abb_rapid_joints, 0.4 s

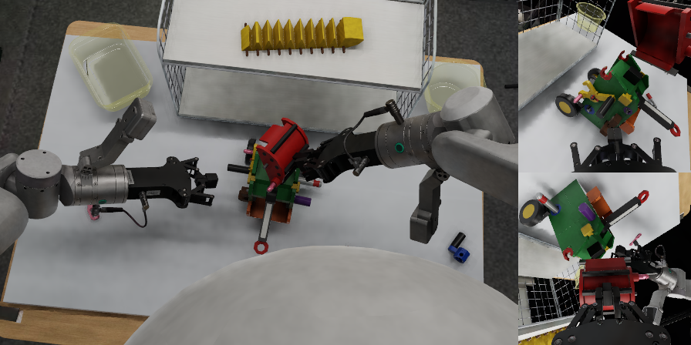R joints 76 43 -107 -95 -93 -29 -14, 392 -3 212, 6 67 -74, -83 45 34, 12. L joints -24 46 64 -64 -57 -5 -50, 381 141 103, 26 -88 -40, -80 -43 41, 0. Camera 96 34 1021, 32 4 -95, 11 -99 0
T_ROB_R: MoveAbsJ [76.2,42.8,-106.8,-94.8,-93.0,-28.7,-13.8], vmax, fine, tool0;
T_ROB_R: g_MoveTo 11.7;
T_ROB_L: MoveAbsJ [-24.3,46.2,63.8,-64.1,-57.2,-5.3,-49.7], vmax, fine, tool0;
T_ROB_L: g_MoveTo 0.0;

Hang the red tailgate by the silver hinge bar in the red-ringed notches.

T_ROB_R: MoveAbsJ [76.5,38.2,-101.4,-97.7,-71.1,-36.9,13.3], vmax, fine, tool0;
T_ROB_R: g_MoveTo 0.0;
